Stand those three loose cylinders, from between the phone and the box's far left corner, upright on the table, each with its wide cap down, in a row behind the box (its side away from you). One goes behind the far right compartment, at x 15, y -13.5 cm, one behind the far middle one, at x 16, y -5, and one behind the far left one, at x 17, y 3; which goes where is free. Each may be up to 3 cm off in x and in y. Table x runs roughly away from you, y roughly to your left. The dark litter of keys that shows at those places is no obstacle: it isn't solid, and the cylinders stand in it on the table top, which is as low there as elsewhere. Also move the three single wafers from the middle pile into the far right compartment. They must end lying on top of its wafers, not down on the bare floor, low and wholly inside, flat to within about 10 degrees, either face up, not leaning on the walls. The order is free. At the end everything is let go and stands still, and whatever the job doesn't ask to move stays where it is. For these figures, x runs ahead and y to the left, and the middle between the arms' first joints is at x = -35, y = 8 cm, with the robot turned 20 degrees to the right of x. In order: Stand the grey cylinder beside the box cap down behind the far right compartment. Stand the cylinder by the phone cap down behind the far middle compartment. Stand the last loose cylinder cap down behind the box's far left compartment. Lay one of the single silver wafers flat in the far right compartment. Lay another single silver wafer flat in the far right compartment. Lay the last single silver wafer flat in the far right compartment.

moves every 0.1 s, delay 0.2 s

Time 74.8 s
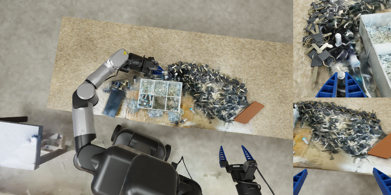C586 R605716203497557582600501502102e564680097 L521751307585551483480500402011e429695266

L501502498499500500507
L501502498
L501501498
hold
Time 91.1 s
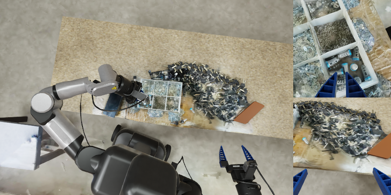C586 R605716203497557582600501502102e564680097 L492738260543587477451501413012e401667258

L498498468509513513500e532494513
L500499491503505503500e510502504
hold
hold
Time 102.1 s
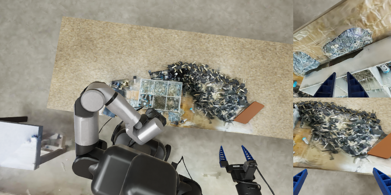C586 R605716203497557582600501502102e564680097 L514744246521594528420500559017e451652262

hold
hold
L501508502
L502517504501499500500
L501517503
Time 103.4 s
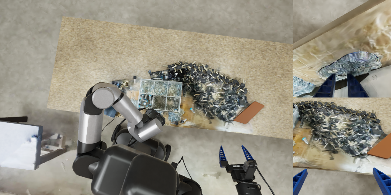C586 R605716203497557582600501502102e564680097 L514755246521594528419500559017e455659264

hold
L499501500500500500483
L499501500500500500483
L500500500499500500490
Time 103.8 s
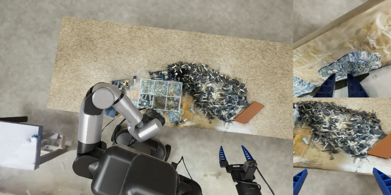C586 R605716203497557582600501502102e564680097 L514755246521594528419500559014e455659264

L500500500499500500490
L500501500500499500490
L499496499
L499491498
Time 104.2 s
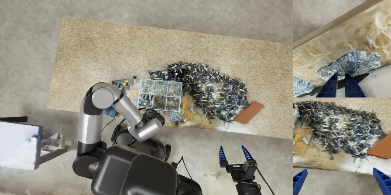C586 R605716203497557582600501502102e564680097 L514755247521594528419500559011e455659264

L499481498
L499474499
L501483500
L503493502
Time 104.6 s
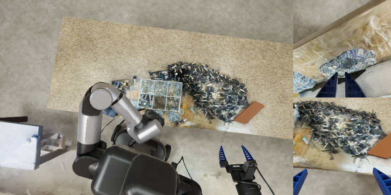C586 R605716203497557582600501502102e564680097 L513751245519594528419500558011e454656263

L501497502
L501497502
L502498501
L502498501
L501498501
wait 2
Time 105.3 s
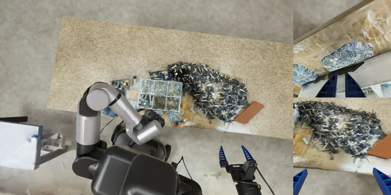C586 R605716203497557582600501502102e564680097 L513748245520594528419500559011e453654263

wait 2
L508482511
L515464522500498500490
L528471537500495498490
L534489545500496499490e506512503
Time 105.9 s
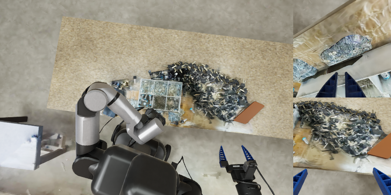C586 R605716203497557582600501502102e564680097 L516741249519594528419499558011e452653263

L534501546499496500490e514520504
L533505544499495500490
L529512539499496500490
L525521533499497500490
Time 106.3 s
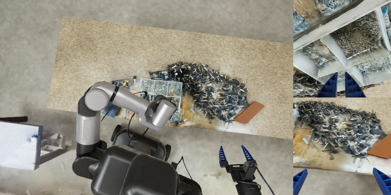C586 R605716203497557582600501502102e564680097 L530738269519594530416500554011e455656263

L519528526499497500490
L517530522
L510527514
L505522507
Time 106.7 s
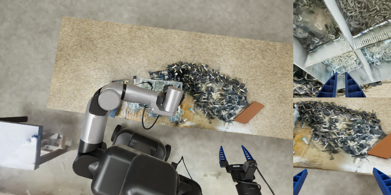C586 R605716203497557582600501502102e564680097 L538745281518594530414500551011e462662262

L502515502
L501511499
L500506499
L500504498
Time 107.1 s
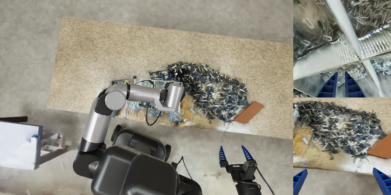C586 R605716203497557582600501502102e564680097 L541752284518594530414500551011e465667262

L500502499500500500514
L500502499500500500506
L500502498
L500502499
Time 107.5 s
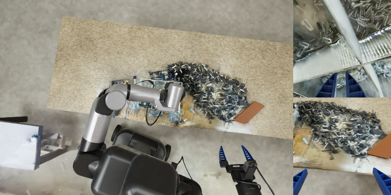C586 R605716203497557582600501502102e564680097 L540753284518594530414500551019e465668262

L500502499
hold
hold
hold
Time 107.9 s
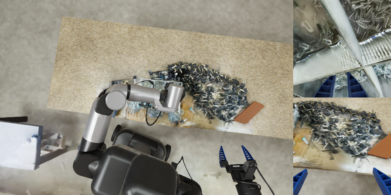C586 R605716203497557582600501502102e564680097 L540753284518594530414500551017e465668262

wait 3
L499494499
L498488497
L491472492500500500500
L485461486500502500500
L479460480500503499495
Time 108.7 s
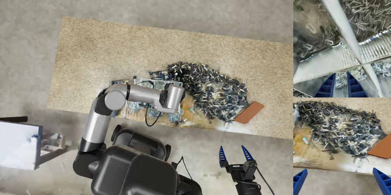C586 R605716203497557582600501502102e564680097 L539750282517594529414500551017e463666262

L474466476501503499495
L469478471501504500500
L466488467500505500500
L462495464500505500500
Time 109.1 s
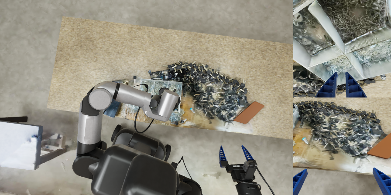C586 R605716203497557582600501502102e564680097 L528736271519594529417500555012e452655263

L461496464501505500500
L462498465501505500500
L464500467501505500500
L473509475501505500500
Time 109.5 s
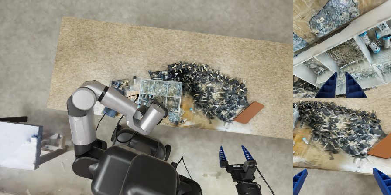C586 R605716203497557582600501502102e564680097 L514736257521594527420500560012e443651263

L481516483501504500500
L489528491
L496535497500502500500
L497523498
